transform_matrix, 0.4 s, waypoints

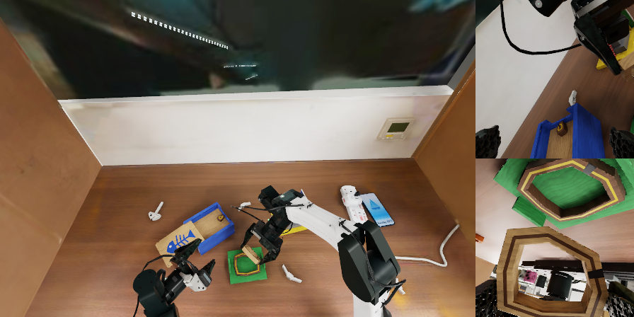R 250 41 119, -36 56 -74, -61 -74 -28, 69. L 223 189 184, 76 -64 -9, -49 -47 -74, 72. Camera -49 68 882, 69 2 -72, 0 -100 -3
right matrix: 0.710 -0.608 -0.355 0.250 -0.355 -0.745 0.565 0.041 -0.608 -0.275 -0.745 0.119; gripper: 0.069
left matrix: -0.428 -0.486 0.762 0.223 -0.608 -0.470 -0.640 0.189 0.669 -0.737 -0.094 0.184; gripper: 0.072

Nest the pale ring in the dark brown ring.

right matrix: 0.926 -0.322 -0.194 0.246 -0.233 -0.896 0.378 0.038 -0.296 -0.305 -0.905 0.103; gripper: 0.058
left matrix: -0.145 -0.454 0.879 0.219 -0.639 -0.635 -0.434 0.236 0.755 -0.625 -0.198 0.183
